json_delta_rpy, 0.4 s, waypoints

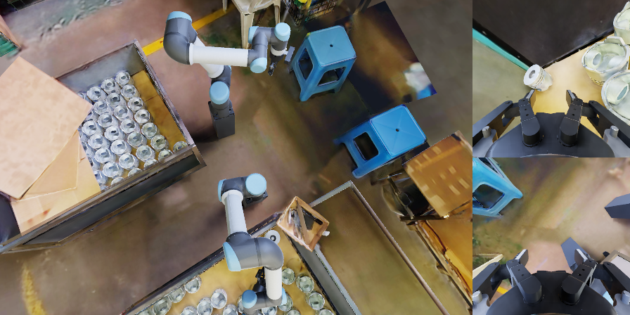R -329 -282 488, 2 1 -100, 68 73 2, 85. L 102 762 138, -64 -52 -57, -12 80 -59, 57. Camera 173 447 1809, -9 -23 -97, -93 36 0

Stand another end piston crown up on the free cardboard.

{"right": {"position": {"x": 0.0, "y": 0.0, "z": -0.1}}, "left": {"position": {"x": 38.6, "y": 94.7, "z": -4.7}, "rotation": {"roll": 29.8, "pitch": 2.9, "yaw": 23.4}, "grip": 0.38}}
